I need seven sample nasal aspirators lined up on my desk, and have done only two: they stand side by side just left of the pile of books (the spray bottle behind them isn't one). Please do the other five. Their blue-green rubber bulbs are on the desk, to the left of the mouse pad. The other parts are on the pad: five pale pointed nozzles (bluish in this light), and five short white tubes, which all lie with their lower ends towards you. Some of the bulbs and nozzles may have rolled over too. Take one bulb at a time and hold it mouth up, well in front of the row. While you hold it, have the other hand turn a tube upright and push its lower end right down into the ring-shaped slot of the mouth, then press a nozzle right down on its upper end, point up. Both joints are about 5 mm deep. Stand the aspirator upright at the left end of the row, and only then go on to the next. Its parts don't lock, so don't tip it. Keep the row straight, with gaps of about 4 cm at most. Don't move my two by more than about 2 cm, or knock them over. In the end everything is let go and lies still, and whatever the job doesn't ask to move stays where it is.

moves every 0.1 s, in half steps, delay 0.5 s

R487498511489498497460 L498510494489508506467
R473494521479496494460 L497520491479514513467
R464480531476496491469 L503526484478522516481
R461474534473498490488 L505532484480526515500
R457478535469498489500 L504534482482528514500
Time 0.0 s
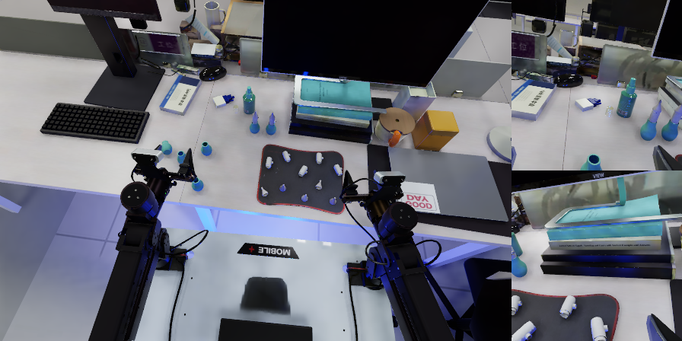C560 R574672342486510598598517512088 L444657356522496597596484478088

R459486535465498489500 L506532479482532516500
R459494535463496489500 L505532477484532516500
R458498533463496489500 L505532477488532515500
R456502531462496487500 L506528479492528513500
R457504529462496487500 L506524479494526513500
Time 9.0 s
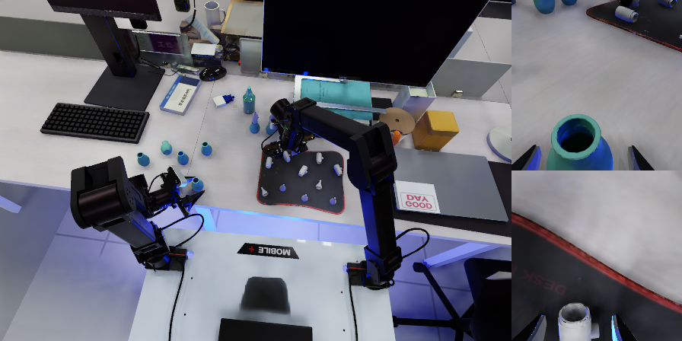C560 R527703375497600509595500531043 L456700349578530555557499418056

R500500500500500500473 L496500506503498503460
R500500500500500500478 L497500503503498503464
R500500500500500500478 L497500503503498503464
R500500500500500500478 L497500505503498503464
R498486501511490509490 L498486507503502503490
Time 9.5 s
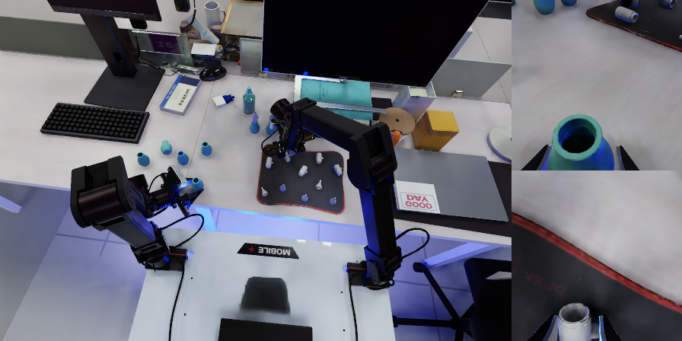C560 R527703375497600508595500531025 L456700349578530555557500418039

R496470499521480518490 L502472506503506503490
R491460499524476522490 L521458506503512501490
R485452507526476523490 L540448506500518500490
R485462507522482516490 L533454510501514502490
R486464502520482515490 L538462513499510503490
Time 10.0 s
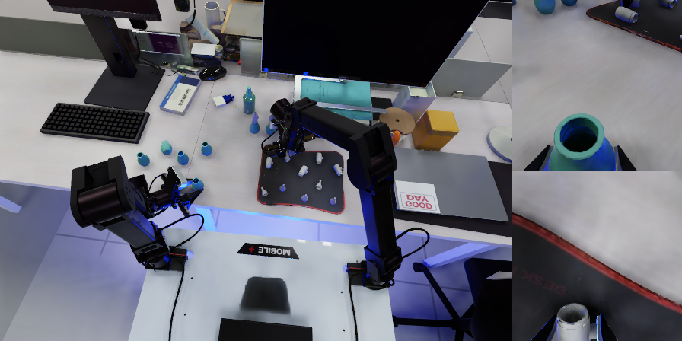C560 R527703375497599509595500532023 L456699349578530555558500418038

R485462499520482517490 L549464515499510503490
R485460499521482518490 L547460520501508502490
R484458501521482518490 L548460524503508501490
R480456498521480518490 L555460526503508501490
R480458498521482518490 L551460527504508501490
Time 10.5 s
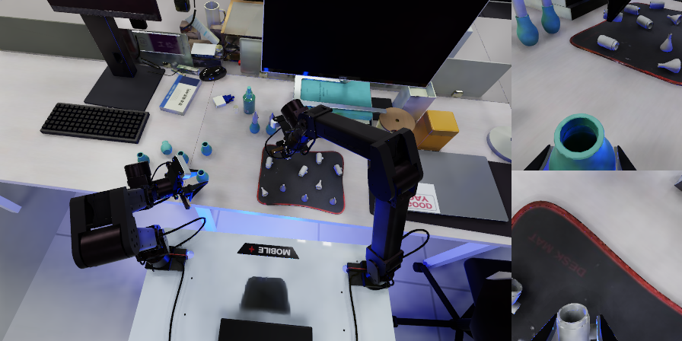C560 R527697374480596522588507546023 L462689350584529546547502412038

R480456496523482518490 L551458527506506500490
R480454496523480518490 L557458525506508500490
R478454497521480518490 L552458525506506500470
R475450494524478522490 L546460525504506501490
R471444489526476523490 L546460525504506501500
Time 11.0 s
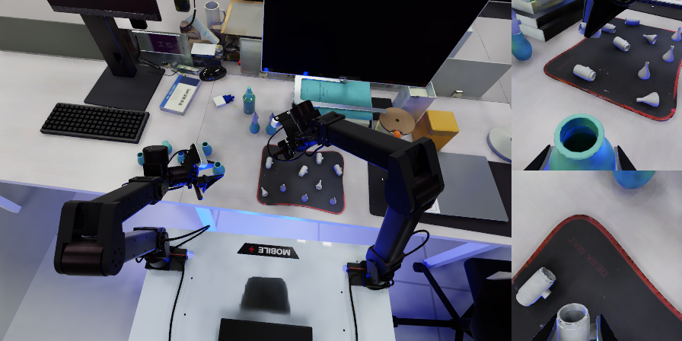C560 R524690372465588531580511559023 L476681352589531535537500407038

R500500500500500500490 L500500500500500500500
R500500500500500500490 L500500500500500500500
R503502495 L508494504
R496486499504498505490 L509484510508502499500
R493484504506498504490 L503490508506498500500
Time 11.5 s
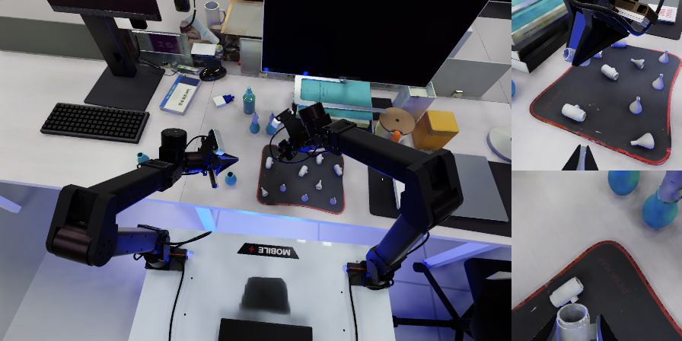C560 R521683370448577537568512572023 L489672356592530526527500404000

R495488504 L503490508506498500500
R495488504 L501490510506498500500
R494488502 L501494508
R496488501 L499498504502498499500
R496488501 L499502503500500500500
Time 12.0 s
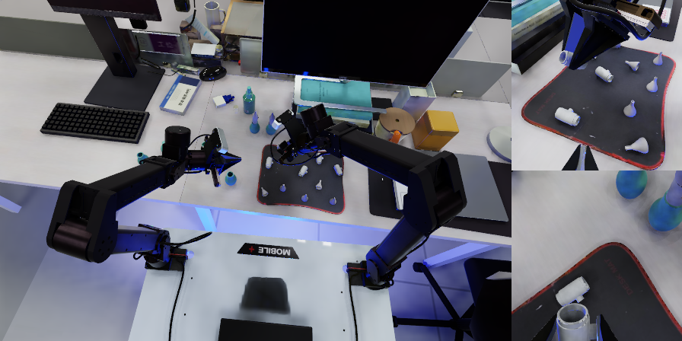C560 R521683369447577536568512573023 L490673355592531524526497403000

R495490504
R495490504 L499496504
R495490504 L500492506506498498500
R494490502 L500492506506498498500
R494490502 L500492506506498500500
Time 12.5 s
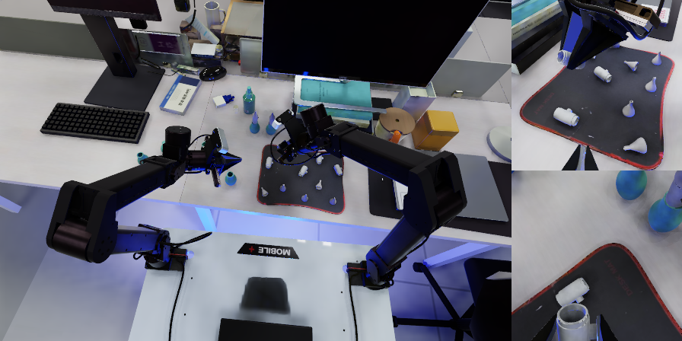C560 R521683369447577537568512573023 L490673355592532523526497403000

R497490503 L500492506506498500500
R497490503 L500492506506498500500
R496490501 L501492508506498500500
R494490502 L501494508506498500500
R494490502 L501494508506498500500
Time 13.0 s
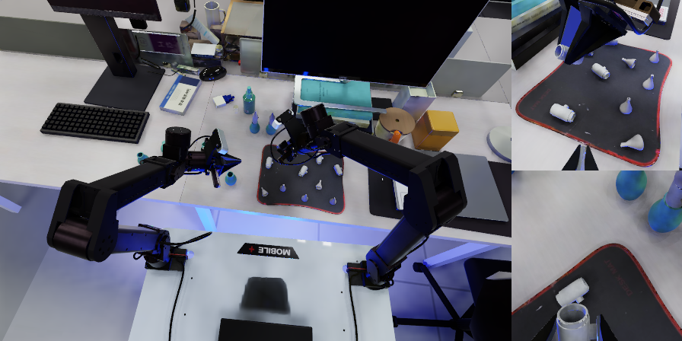C560 R521683369447577537568512573023 L490674354592532522525495403000

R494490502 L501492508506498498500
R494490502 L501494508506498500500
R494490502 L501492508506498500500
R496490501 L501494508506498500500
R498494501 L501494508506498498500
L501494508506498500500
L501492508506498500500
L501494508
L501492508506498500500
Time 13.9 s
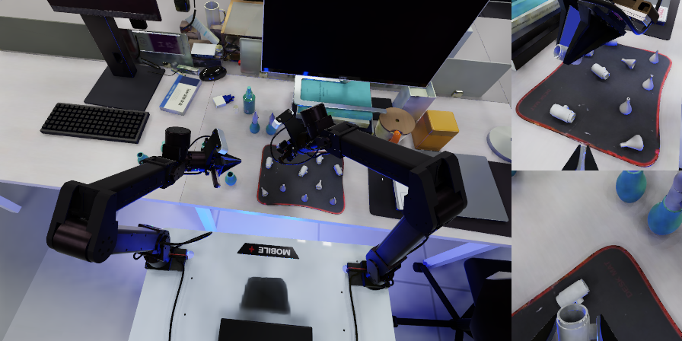C560 R520682370447576537567512573023 L490673354592532522525495403000

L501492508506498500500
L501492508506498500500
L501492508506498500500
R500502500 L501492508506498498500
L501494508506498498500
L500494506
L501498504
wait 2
